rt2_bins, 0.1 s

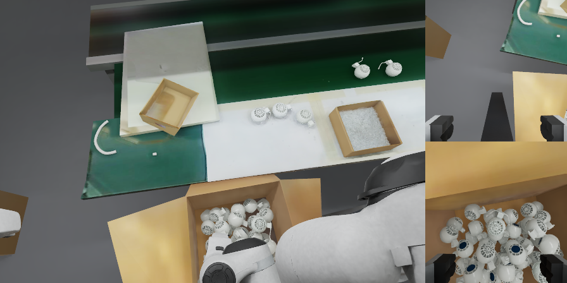R 81 48 118, 0 0 -100, 90 -44 0, 77. L 325 470 438, 0 1 -100, -2 -100 -1, 78. Camera 152 35 1006, 34 -13 -93, -36 -93 0

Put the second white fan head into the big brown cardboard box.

0 128 128 128 128 128 128 0 128 128 128 128 128 128 0
